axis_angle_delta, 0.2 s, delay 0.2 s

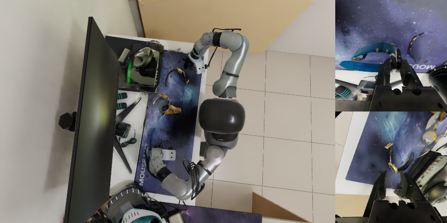R 167 -296 105, 23 21 -95, 79 52 31, 27. L 248 185 53, 3 5 -100, -12 99 5, 17. Camera 198 135 1058, 3 -18 -98, -99 -17 0

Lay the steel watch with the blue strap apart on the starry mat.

right position: 0.0 0.0 0.0; gripper: 2.8
left position: 0.3 1.4 -0.6; rotation: 0.56 0.02 0.83 2.4; gripper: 0.0
